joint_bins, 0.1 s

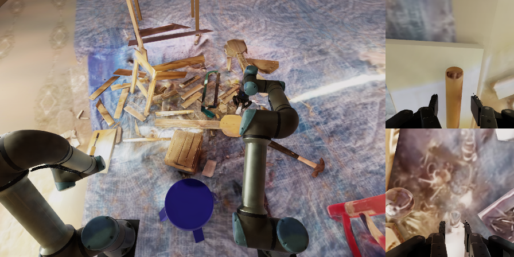R joints 83 -23 43 -101 -86 -160, 824 -304 25, -16 8 -98, -45 -89 0, 26. L joints 115 -59 134 -188 -101 23, 427 646 60, 42 1 -91, -2 100 0, 49. Camera -97 -15 1152, 56 3 -83, 1 -100 -3

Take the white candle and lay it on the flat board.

128 124 126 134 128 129 0 123 114 129 141 126 130 143
